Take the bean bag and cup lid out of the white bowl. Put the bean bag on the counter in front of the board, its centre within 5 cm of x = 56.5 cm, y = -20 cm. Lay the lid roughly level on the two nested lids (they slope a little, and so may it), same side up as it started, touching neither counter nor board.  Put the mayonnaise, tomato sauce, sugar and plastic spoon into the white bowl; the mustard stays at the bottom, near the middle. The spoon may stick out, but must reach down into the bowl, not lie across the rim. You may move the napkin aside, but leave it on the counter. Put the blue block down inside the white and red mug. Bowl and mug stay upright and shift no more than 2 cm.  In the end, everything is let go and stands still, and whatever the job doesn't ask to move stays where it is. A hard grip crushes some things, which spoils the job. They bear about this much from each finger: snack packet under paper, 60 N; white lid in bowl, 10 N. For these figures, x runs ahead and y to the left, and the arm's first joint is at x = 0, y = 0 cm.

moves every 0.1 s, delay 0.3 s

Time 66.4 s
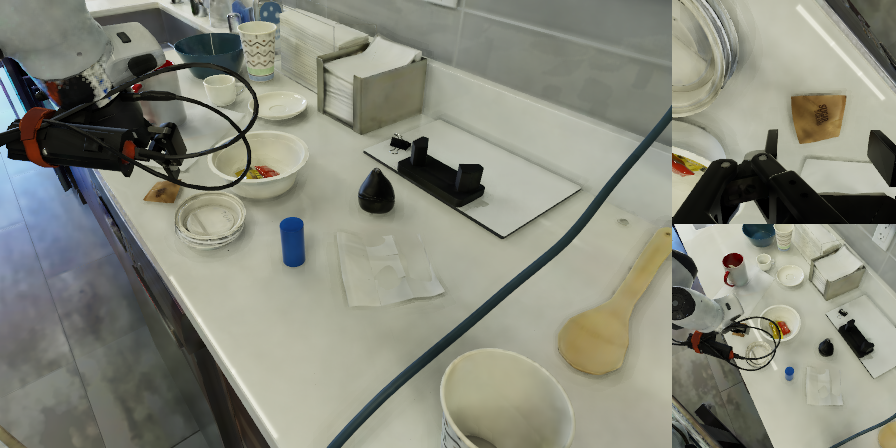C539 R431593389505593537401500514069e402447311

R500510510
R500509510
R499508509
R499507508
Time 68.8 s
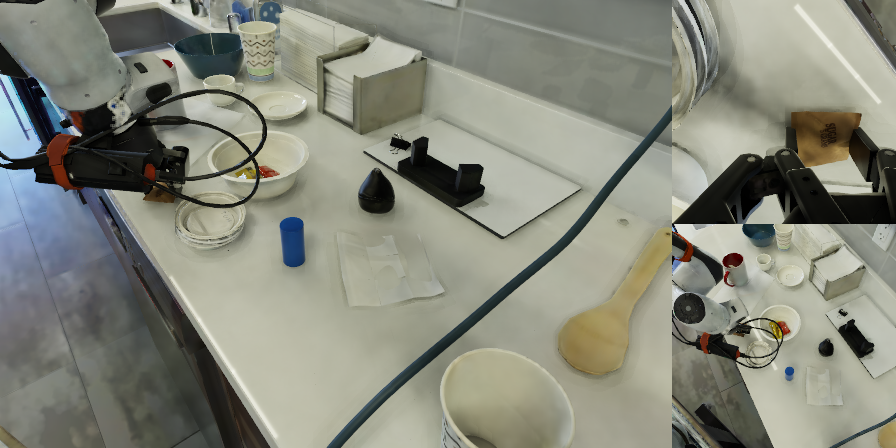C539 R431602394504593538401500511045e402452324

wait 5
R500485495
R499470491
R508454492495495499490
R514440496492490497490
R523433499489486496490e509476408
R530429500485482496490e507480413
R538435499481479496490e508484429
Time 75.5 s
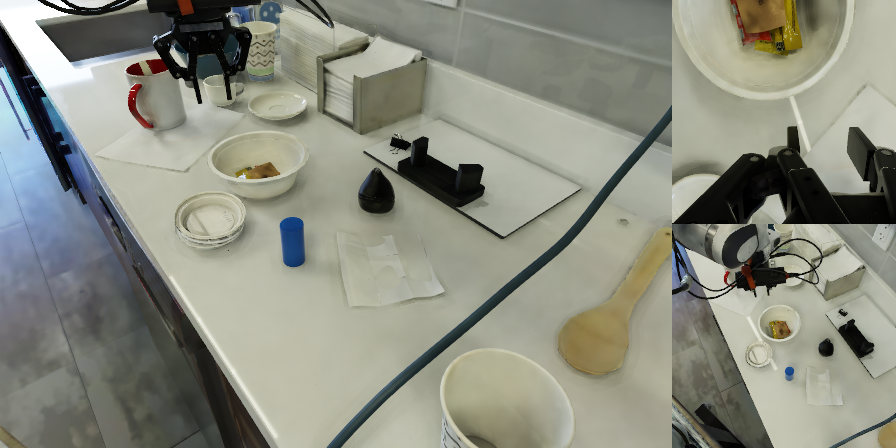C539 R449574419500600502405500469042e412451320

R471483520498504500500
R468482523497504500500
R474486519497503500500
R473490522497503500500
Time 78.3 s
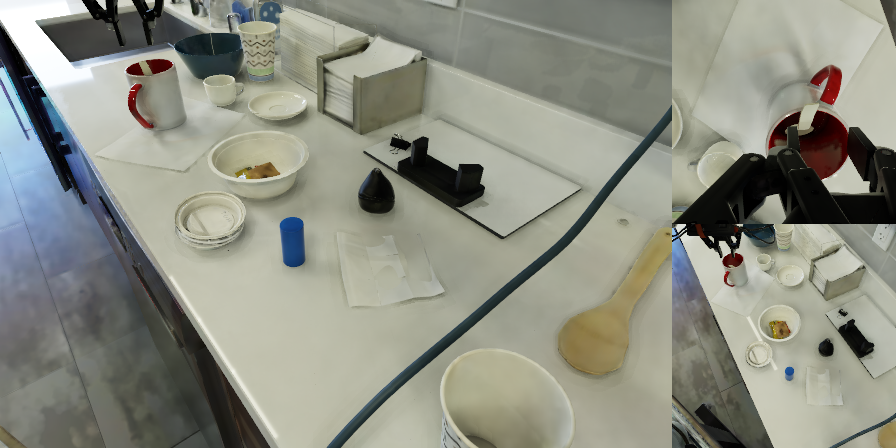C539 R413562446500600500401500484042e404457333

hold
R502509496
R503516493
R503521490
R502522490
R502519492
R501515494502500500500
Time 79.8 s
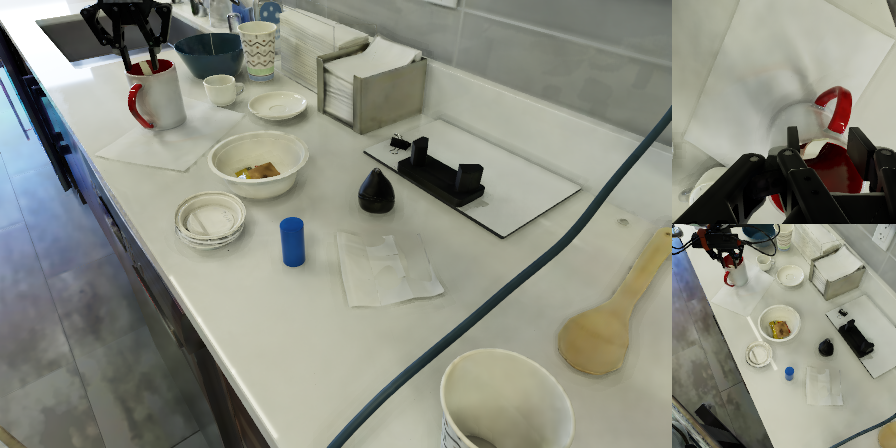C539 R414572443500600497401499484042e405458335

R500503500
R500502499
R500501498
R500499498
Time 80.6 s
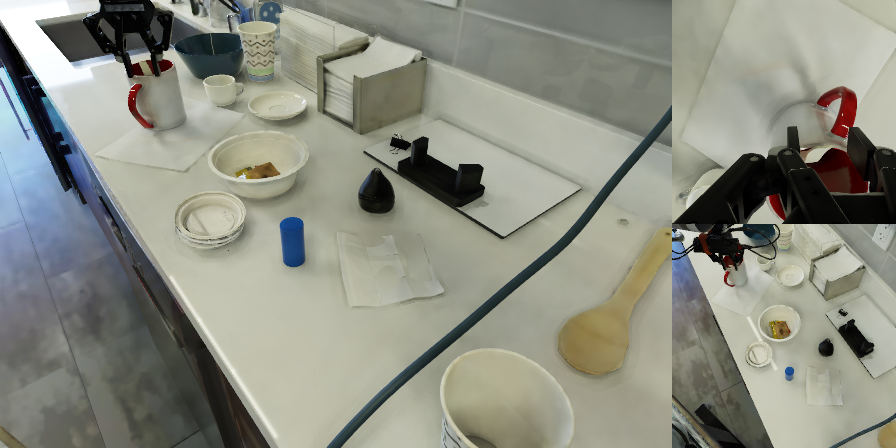C539 R414574443500600500401500484041e405458335

R500498498500500500482
R500499498500500500487
R500500499499500500487
R500500500500500500487
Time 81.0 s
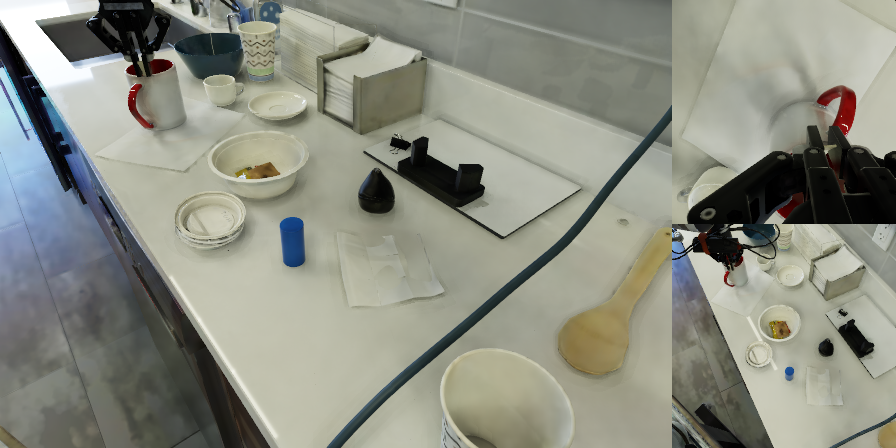C539 R414574443500600500401500484013e405458334

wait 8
R501488496
R502476492
R503462482507500502490
R504453472515500503490
R503453467521500504490
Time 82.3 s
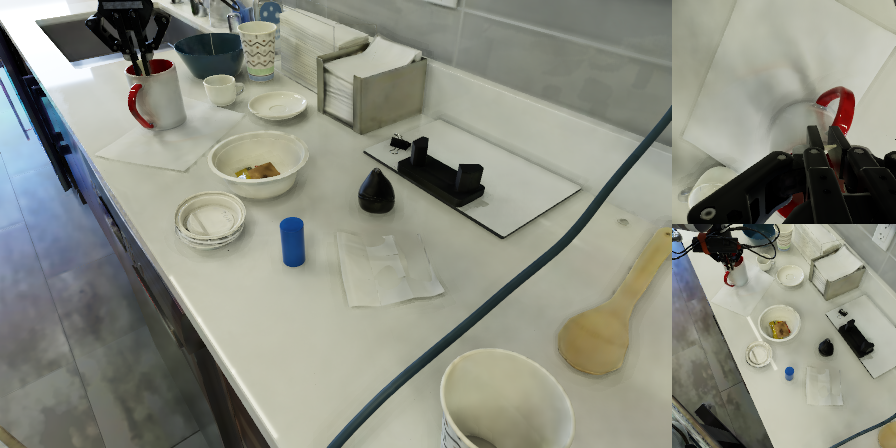C539 R414573443500600501401500485013e405457333

R503457463525499505490
R501467464526499505490
R501475466526499505490
R512487465519498503490
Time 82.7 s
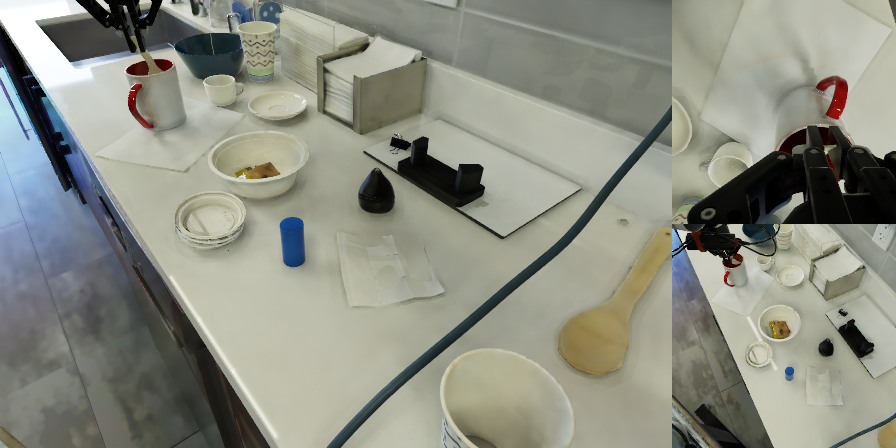C539 R416561440498599515401501485013e404451321

R524495463512497502490
R533499464507497501490
R528499473505497501490
R529498475505497500490
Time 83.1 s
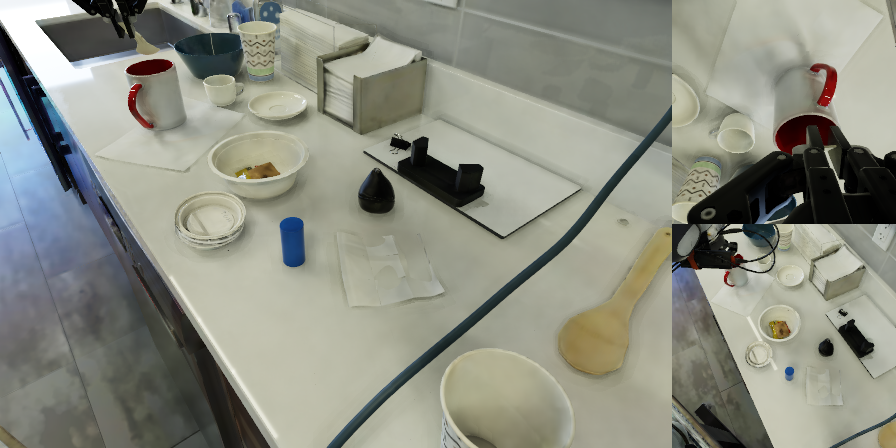C539 R418554431493593537401499485013e403445303

R529498475505496500490
R533499473505496501490
R528498477504497501490
R528498477504497500490
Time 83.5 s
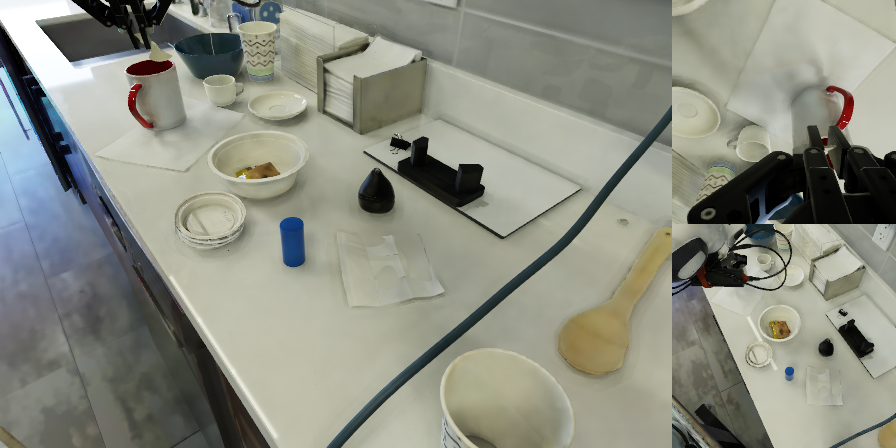C539 R427555421492591541401499483013e404444295

R528497476504496500490
R532498473504496501490
R527497477504497501490
R528497476504496501490
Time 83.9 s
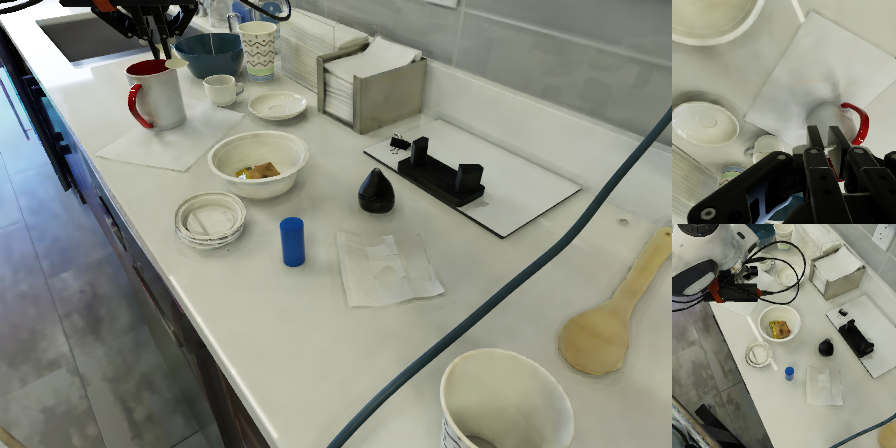C539 R437556413490590543402499481013e406444290

R528496475504496502490
R532497472504495502490
R527496477504496502490
R528496476504496501490
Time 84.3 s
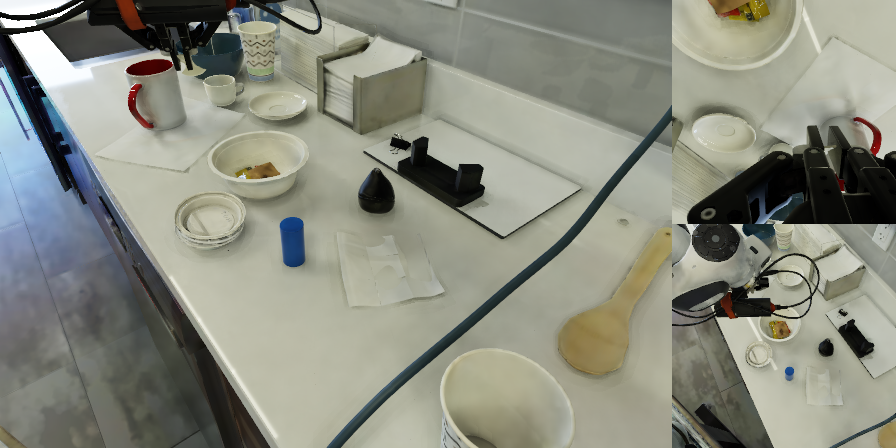C539 R446557406490589545402499479013e407444285

R528496476504496501490
R532496474504496501490
R527495478504496502490
R529497478505496502490
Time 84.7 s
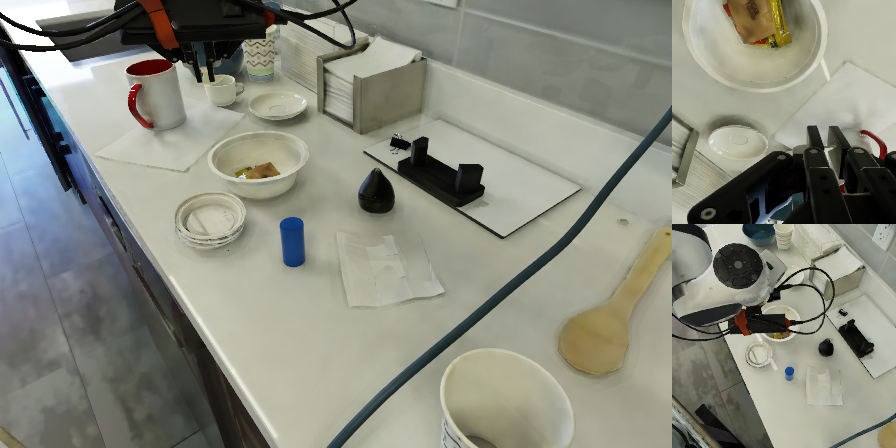C539 R455558397488587547403499476013e409444281

R531499478505496501490
R535501476505496501490
R530499481504497501490
R526510487504497501490
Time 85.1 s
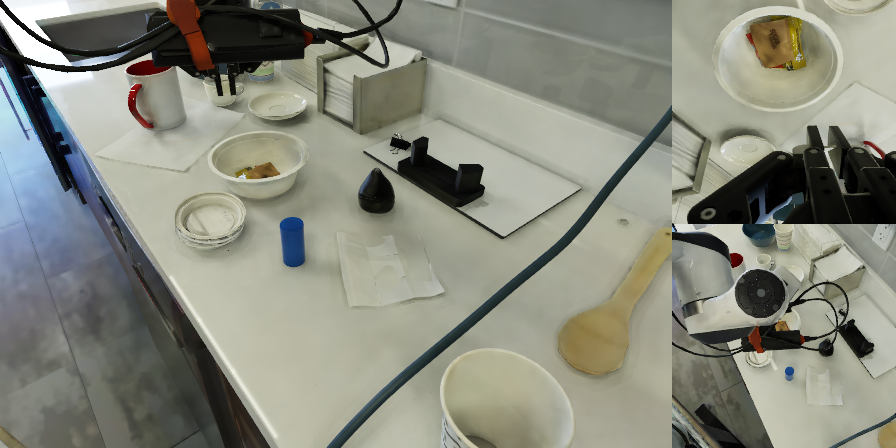C539 R464559389485586549404499474013e410445278

R522521493505496500490
R521533495504496500490
R518531498502496499490
R515534502500497498490
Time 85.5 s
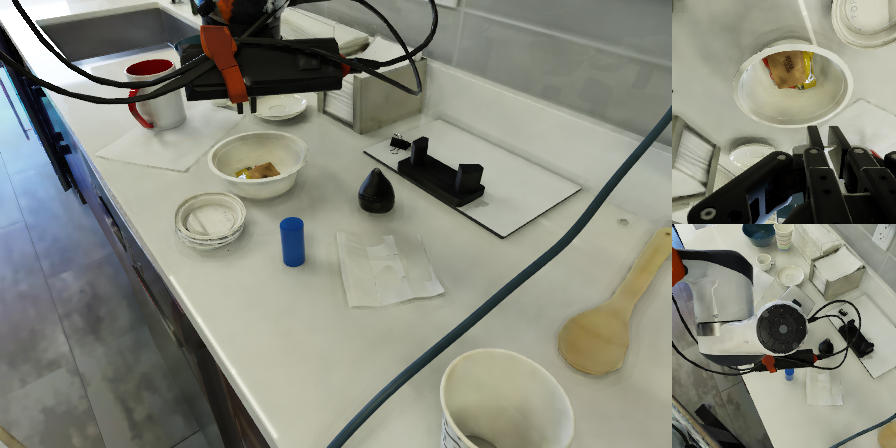C539 R471562381483584552404498472013e412445277

R513531507500497498490
R513529509500497498490
R514527509500497498490
R515523508500498497490
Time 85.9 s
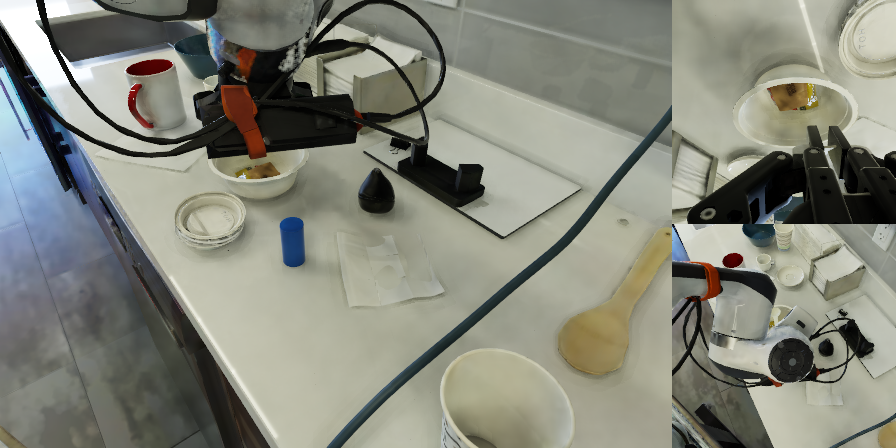C539 R472572378481582554405498470013e415445284

R516518508500498497490
R515514508500498497490
R514510509501498498490
R514509509
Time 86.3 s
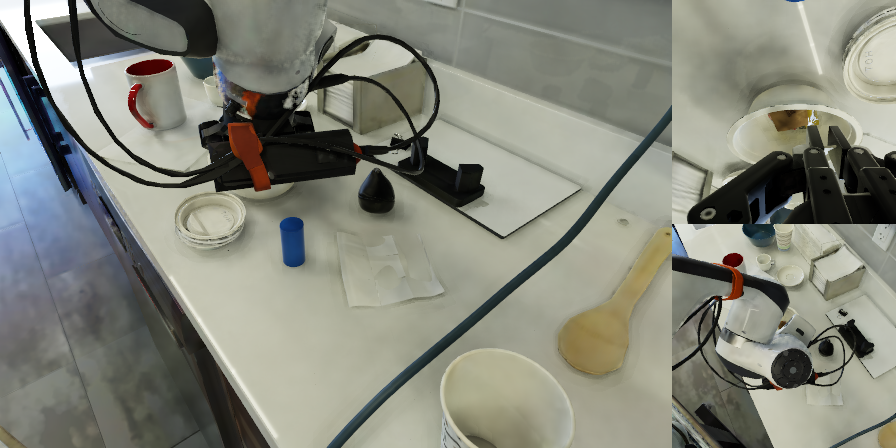C539 R472580378480582554405497469013e416446295

R513508509
R513508508
R513506508
R513504508
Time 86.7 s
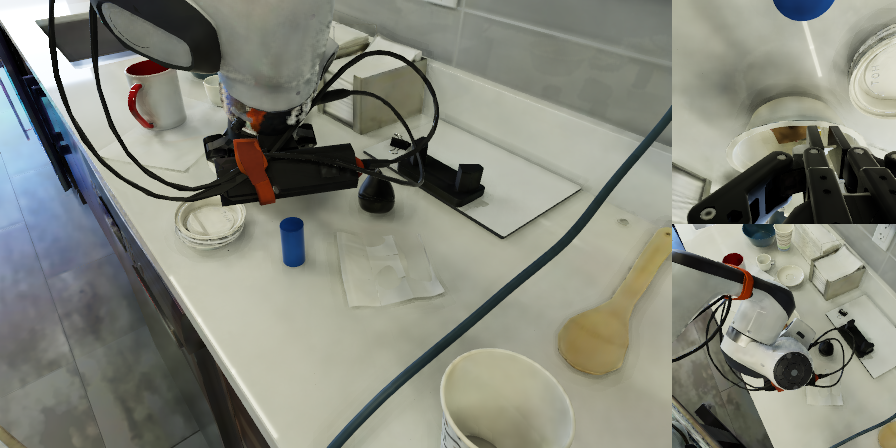C539 R472584378480582554405497468013e417446301

R512502508
R512501509
R512500509
R511499509
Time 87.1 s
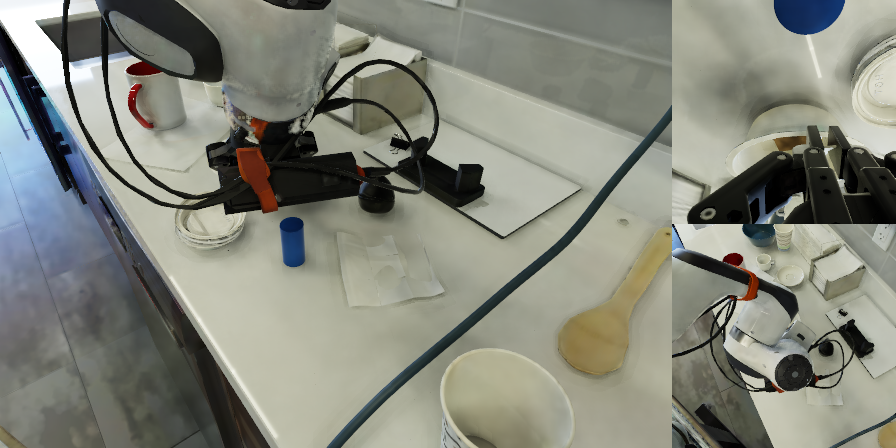C539 R473586378480582554405497468013e417447304

R511499508501499498514
R511498508501499498513
R510499507501499498513
R507500505500499499505
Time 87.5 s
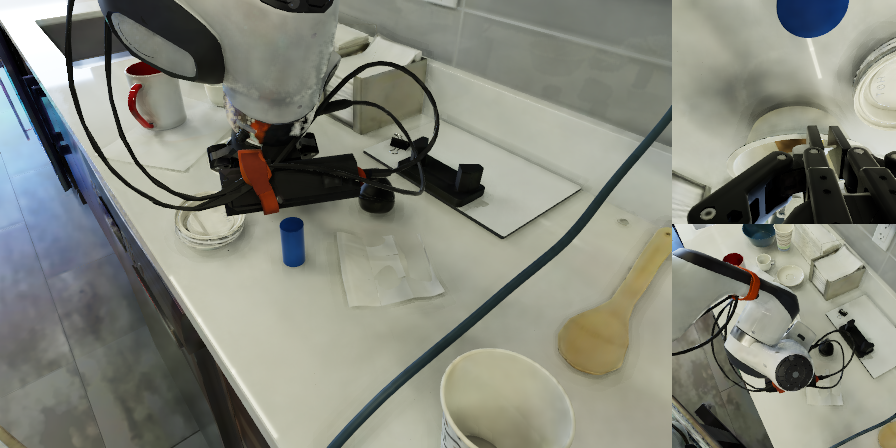C539 R473586379480582554405498468013e417447306

R504501502
hold
hold
hold
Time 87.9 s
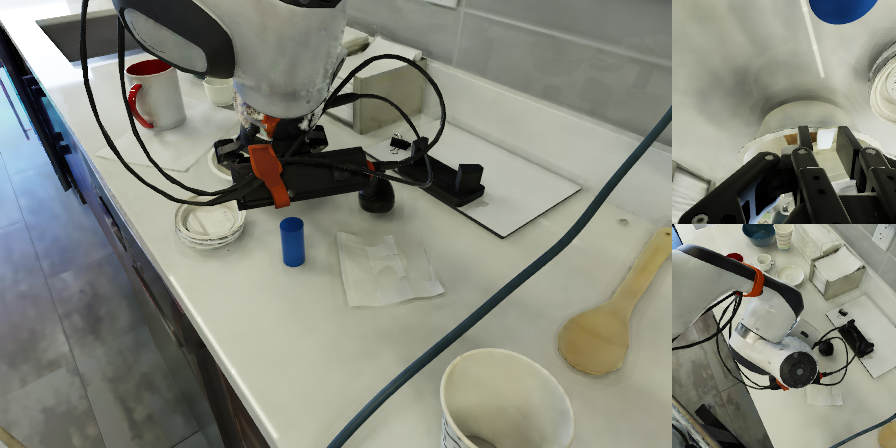C539 R475586381481582554406499467026e417448308

R498499499
R498499499
R498499500
R498499500
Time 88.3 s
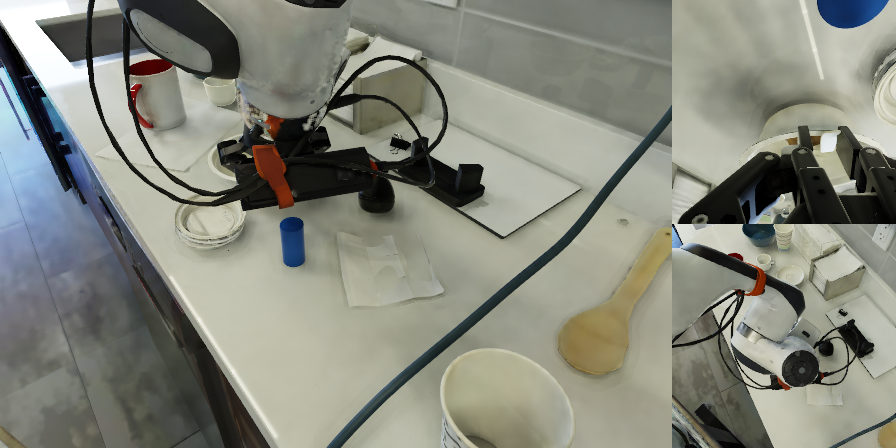C539 R476586381481582554406499467026e417448309

R498499500
R498499500
R498499500
R498499500
R498499500
R498499499
R498499499
R499498499
R499498500
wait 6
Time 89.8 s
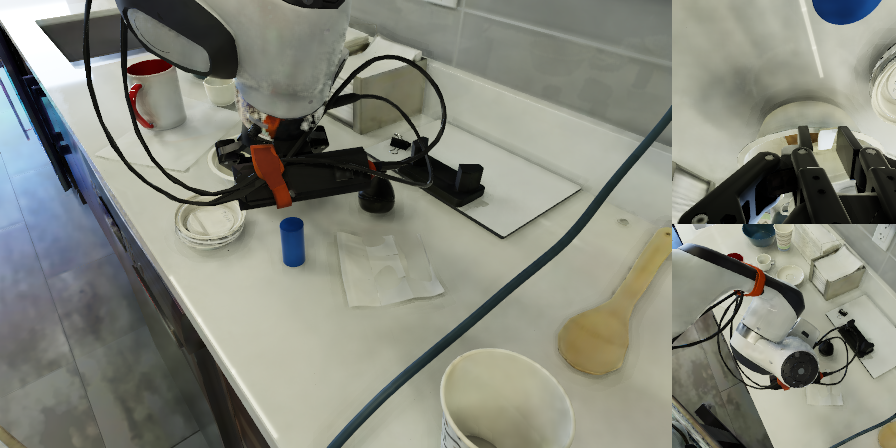C539 R475586381480582554406499467026e417448308

R504487490497500498500
R507473482494500497500
R510472475488501495540
R510474474485503494540
R509483471482503493539
R509491469479504492530
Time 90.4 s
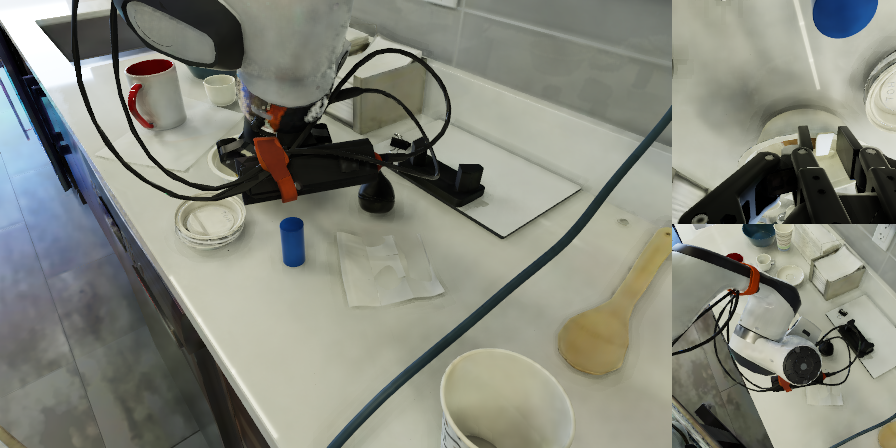C539 R477584377481586548406499465027e417447304

R507496479485504494520
R508499481485504494511
R508501481485503494500
R509502479484503495500
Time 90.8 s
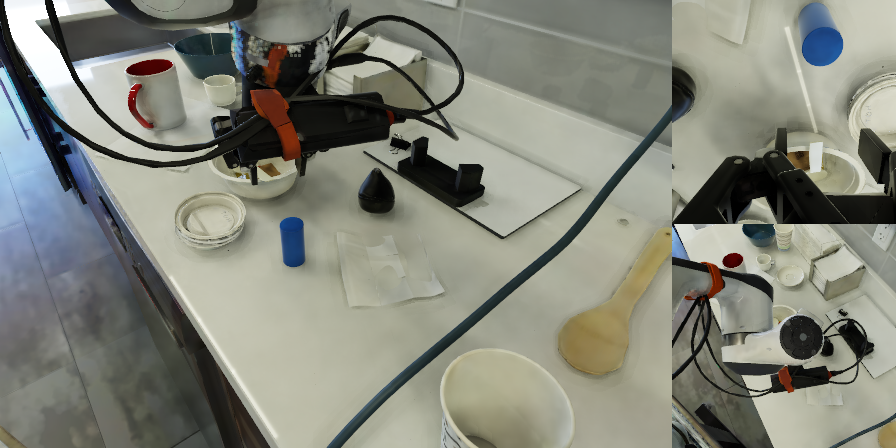C539 R480579368488594531406499465062e416445291

R506501485489503497500
R504501486490503498500
R504500486490503498500
R504500486490503498500
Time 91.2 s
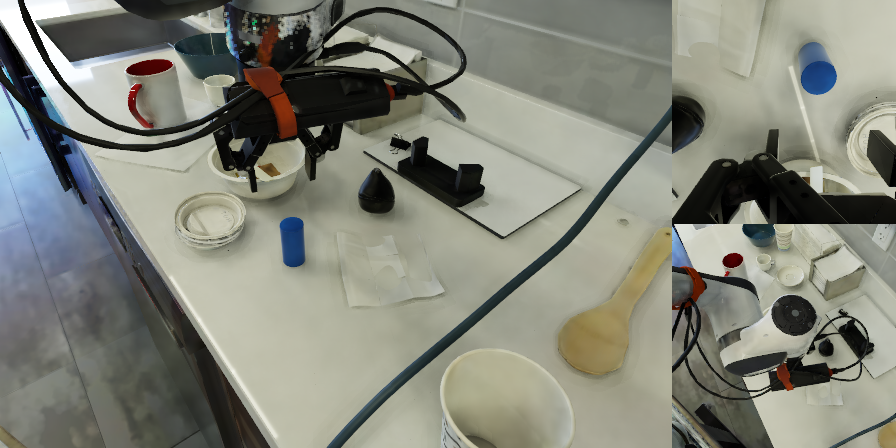C539 R482578363494598518406501465068e415445289

R504499487490503499500
R505499487490503499500
R506498488490503498500
R506498490491503498500
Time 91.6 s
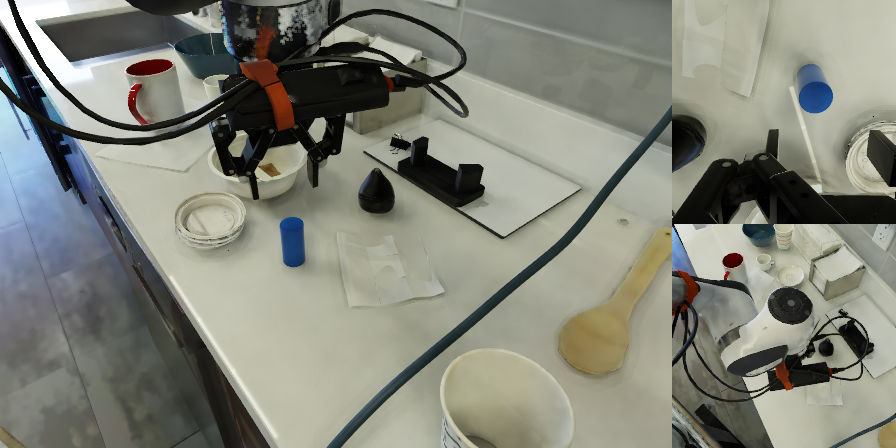C539 R483579360498599510406501465068e414445289

R505498493493503499500
R504498495495503500500
R504499496496503500500
R504499496496502500500
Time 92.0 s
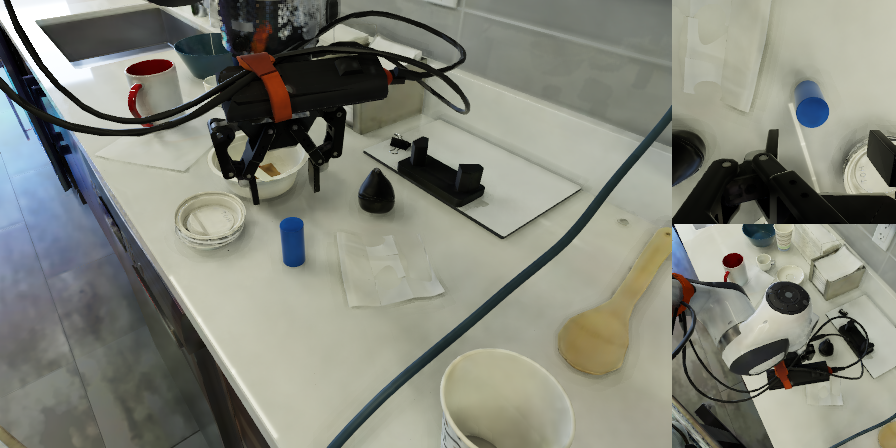C539 R484579357500600504406501466068e414445289

R504499496496502500500
R503499498497502500500
R503500499
R502502499
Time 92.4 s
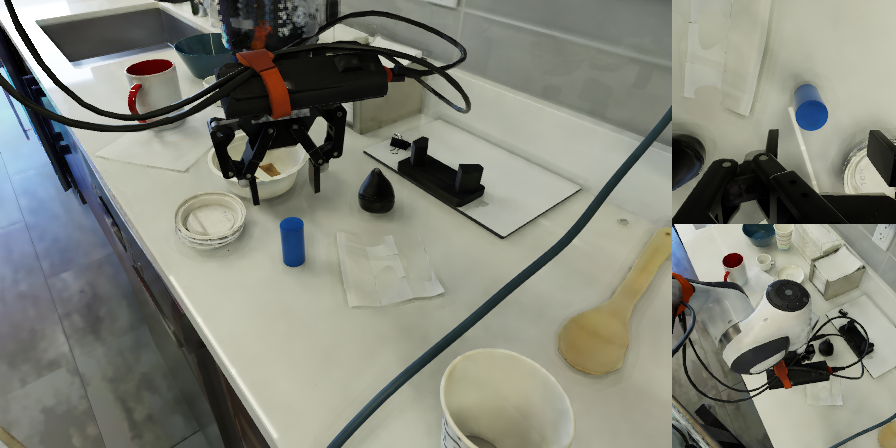C539 R484578356500600502406501466068e413445289

R502503499
R501503499
R501502500
hold
